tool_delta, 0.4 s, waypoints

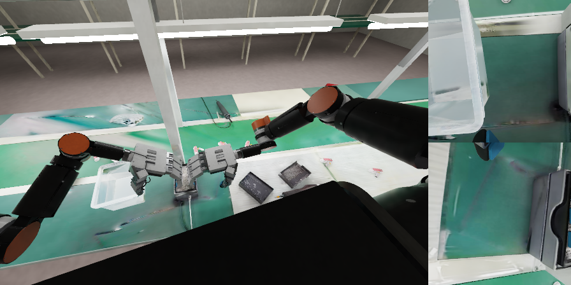R -4 623 298, 0 100 0, 94 0 -35, 103, tips -100 -49 145, -141 -171 142, -112 -187 139, -83 -203 138. L -256 571 254, -49 86 -9, 65 44 62, 125, tips -103 46 145, -147 190 135, -118 208 134, -87 221 133. Base. Head -17 49. Camera 696, 0 76 65, 100 0 0

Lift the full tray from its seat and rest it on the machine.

R500500486500500500498i500500500m500500500r500500500 L503493488500500500497t500500500i500500500m500501500r500500500 B500500500 E500500
